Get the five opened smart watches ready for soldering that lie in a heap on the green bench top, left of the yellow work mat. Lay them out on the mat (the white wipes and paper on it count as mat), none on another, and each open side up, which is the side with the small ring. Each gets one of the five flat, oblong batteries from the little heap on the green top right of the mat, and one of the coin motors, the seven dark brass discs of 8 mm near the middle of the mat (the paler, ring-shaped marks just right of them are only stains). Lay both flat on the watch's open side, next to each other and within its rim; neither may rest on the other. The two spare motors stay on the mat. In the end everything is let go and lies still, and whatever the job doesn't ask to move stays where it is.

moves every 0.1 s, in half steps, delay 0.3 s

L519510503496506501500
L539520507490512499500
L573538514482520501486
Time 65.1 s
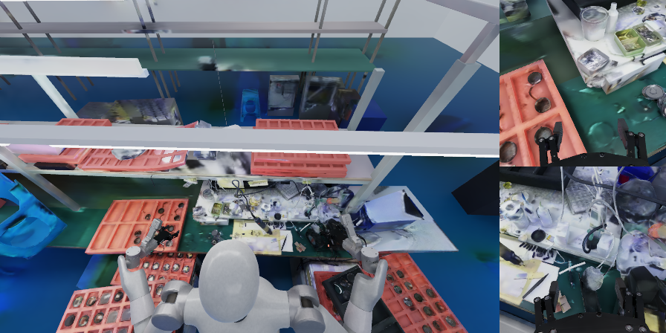C549 R590741352473558577594500533071e584744238 L375770362533557575591502459071e386753245

L594552519476528501486e446470536
L606558521474532500490e439466551
L602562520472532500500
L604562520472532500500
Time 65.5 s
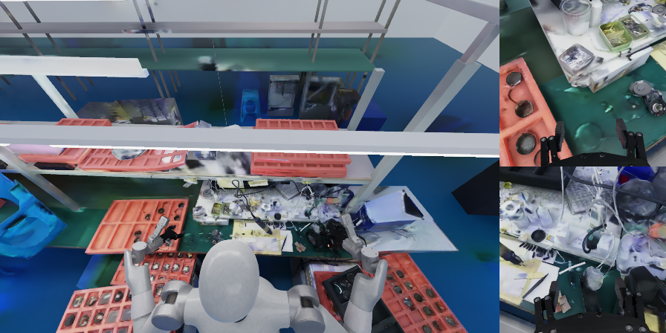C549 R590741352473558577594500533071e584744238 L386776364540563566587498450063e383752248

L602560522474532500500
L600560522476532501500
L600560524476530501500e497486609
L577544519482522501500e500484587
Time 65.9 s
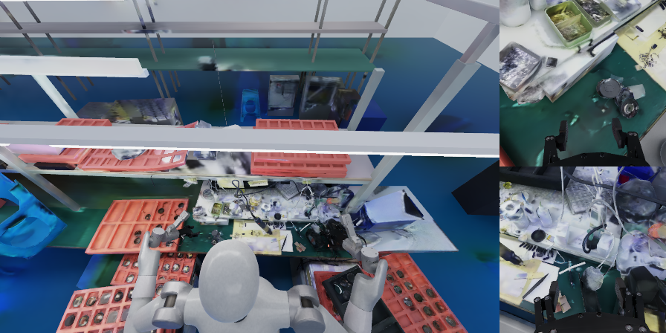C549 R590741352473558577594500533071e584744238 L407789368553574542573485434057e374747262

L548532513488516502500
L523516507494508501500
L511504505
hold
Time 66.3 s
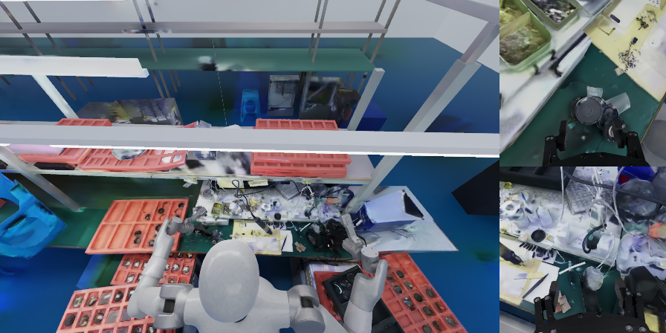C549 R590741352473558577594500533071e584744238 L424800371558579520561475425057e374746280

hold
hold
hold
R487514496498498498500 L513520504497500496500
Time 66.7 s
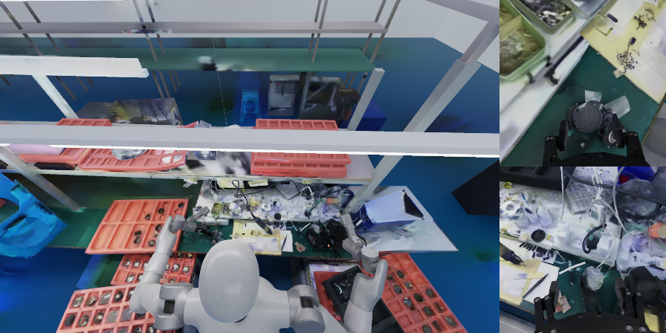C549 R590741352473558577594500533071e584744237 L426801372558579518559474424057e375746283

R475530491493496497500 L521538507497500494500
R452562487487494496468 L523544505
R439586484485492494468e492484461 L516538502
R438602487481488495477e503476465 L510524499e498496502
R446612487477484493494 L504512497e490490501
R451612495479484493500 L496504499500500500476
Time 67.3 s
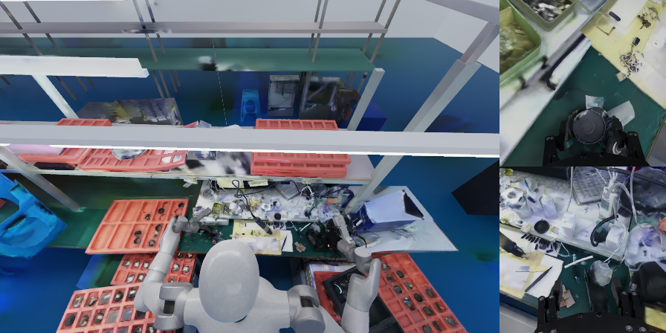C549 R584749351472563573593500536053e582744235 L429808373560578517558471424057e378748285

R455614498481484493500 L498500500500498500476
R460614504481484493500 L498500500500498500483
R467612507481486493500 L500500500500500500490
R476608514483486492500 L500500500500500500490
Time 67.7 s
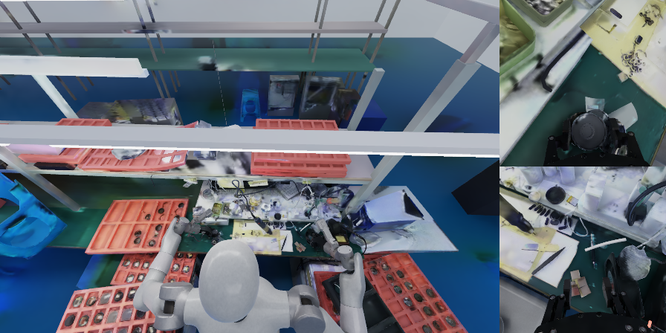C549 R573771349469574560589501545040e584741233 L430810373560578517558471424047e377748285

R482606519483484492500 L498500500500500500490e490490503
R493580519487488494500 L496482503e485482506
R501554518493492497500 L493464505
R502524512 L535464487507508503490
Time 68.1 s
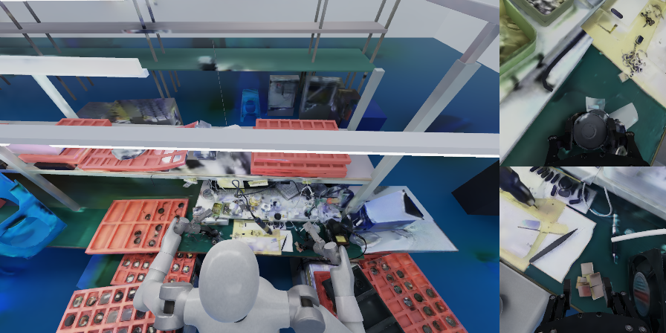C549 R567795350467582546584503554040e587741239 L430810373561578517559471424044e377747285

R503508506 L572476466511514507490
L596492448515520508490
L605500445517524508490
L609506440515526508490
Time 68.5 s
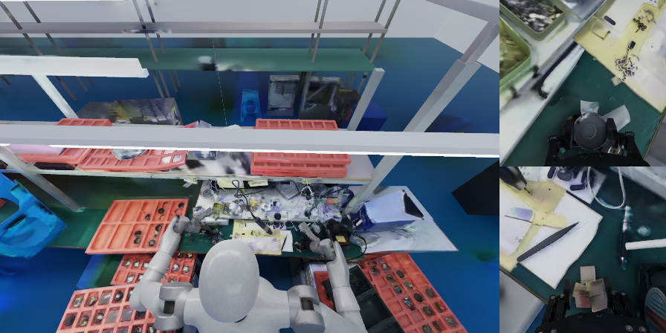C549 R566804352467585541582505558040e589741246 L434805371559579517557474422044e375746285

L609506440515524508490
L609508442515524508490
L611508440515524508490
L586506453511518505490
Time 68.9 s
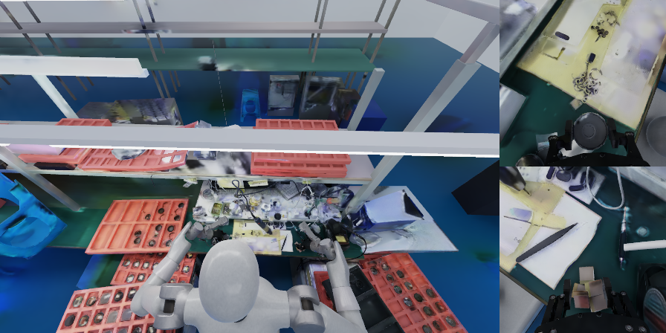C549 R566804353467585541582504558040e589741246 L453805361556581518545488412044e378749281

L564504465508514501490
L528502486504506501490
L513500492
hold
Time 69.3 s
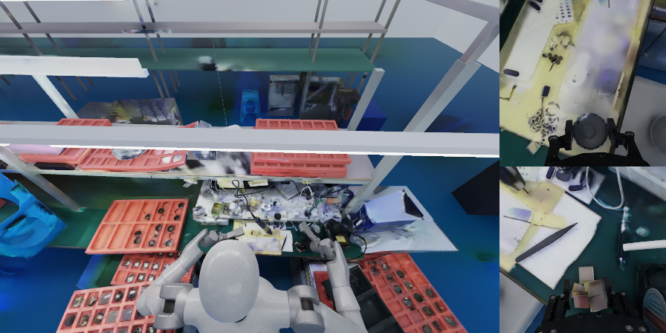C549 R566804353467585541582504558040e589741246 L471807352554582518533499406044e383753281

L504500499
L504500499
hold
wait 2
R491520509513500504495 L508512501502514498490
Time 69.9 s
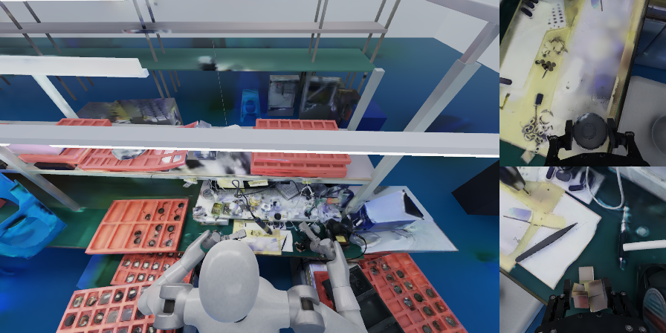C549 R566804353467585541582504558040e589742246 L473807350554582518531500405044e384754282

R483540521528500510495 L517524504503528495490
R483554510522502513500 L509534507504524497490
R490552503513504508500 L505536507504516497490
R494532503507502503500 L504524501502508498490
R496516499 L500510500
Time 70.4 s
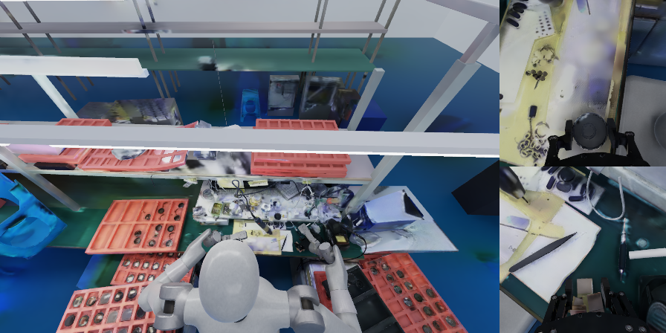C549 R564809356463578550581500559035e585745243 L476810351558580512520501402044e384753285

R500504500500502502476 L500502500500502502514
R500502500500502502476 L500502500500500502514
R498500500500500500483 L500500500500500500511
R500500500500500500492
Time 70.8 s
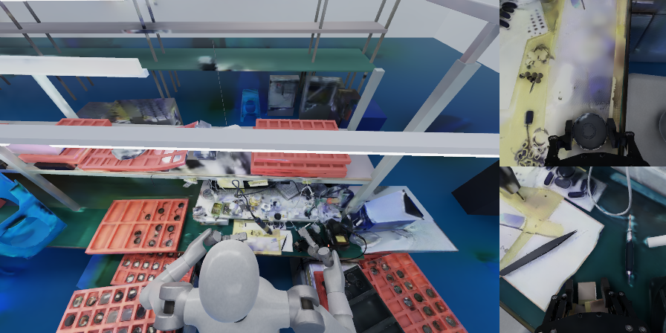C549 R564814356462575554581500558032e582748242 L476814351560580510515502401045e385753286

R500500500500500500492
R500500500500500500492
hold
hold
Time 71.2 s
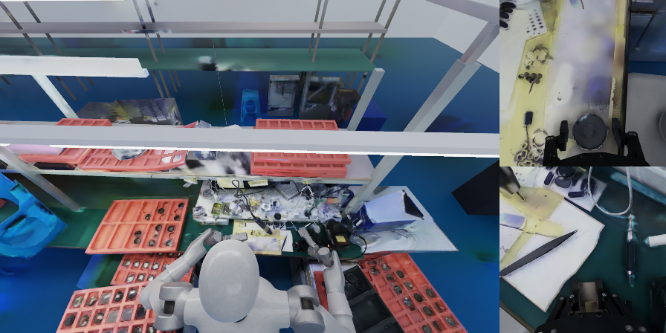C549 R563814356462575554581500558019e582748242 L477814351559580510514502401056e384753286

hold
L492482501502498500500
L484462500502494498500
R497498505 L436464503511470490500
R491498509 L389476503520446485500
R491476507 L363494491520434483500
R492454503 L369498486520434481500
R449454497 L367504485518434481500e511466335
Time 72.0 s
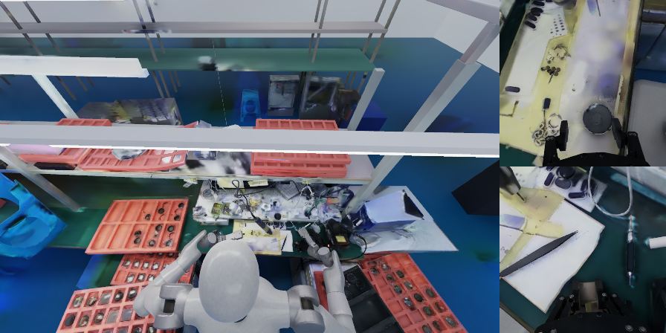C549 R563814356462575554581500558019e582748242 L468807353561575525529507405056e380751276

R406470489500502500490 L365504485518434481500e538472351
R369482484 L393506487514446484500
R360484483 L421510487509462491500
R358484484 L461506493505482495500
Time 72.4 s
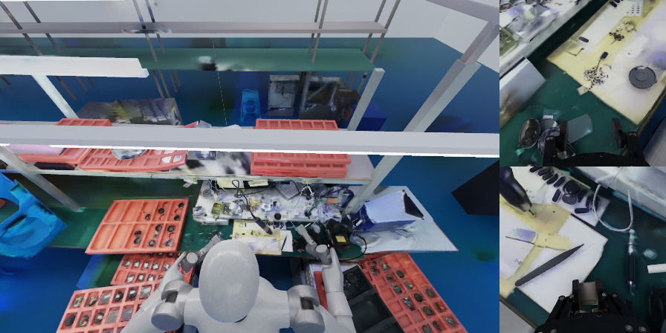C549 R557807357463575554582499557019e581748242 L442805354549560563571515431056e375744245

R359484488500502502490 L487504496500494498500
R359484488
R355480488
R357482488
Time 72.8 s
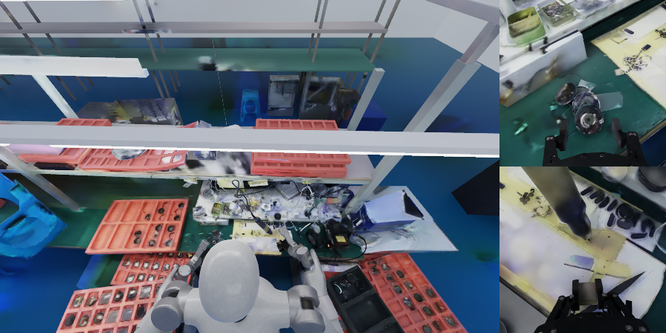C549 R531805354464576554582499557019e571754240 L428805352537553576585514449056e381742232

R355482488503500506490
R357484488503502504490
R361486487
R387490490
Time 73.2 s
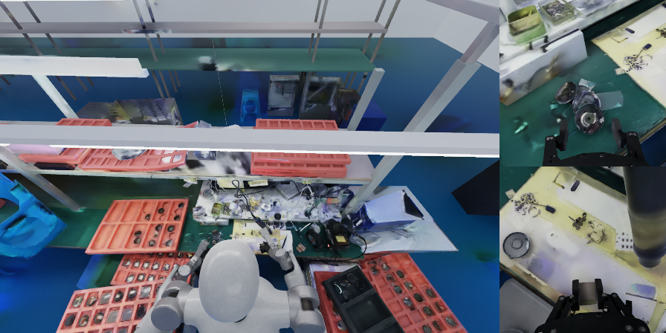C549 R504803351465576554583499556019e558761241 L428806352537553576585513449056e381742232

R418494493
R461498497
R486498498
hold
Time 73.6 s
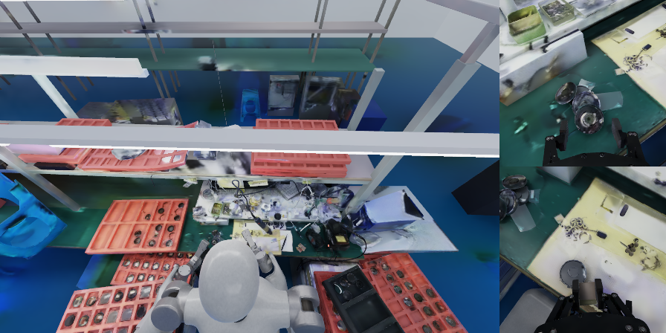C549 R480802349464575556583499555019e542765243 L428805352537553576585513449056e381742232

hold
R492520513500502502490 L508514515503498508500
R485542524 L518526530506496515500
R485548522 L522532527506498511500
R490544518 L515532520503500506500
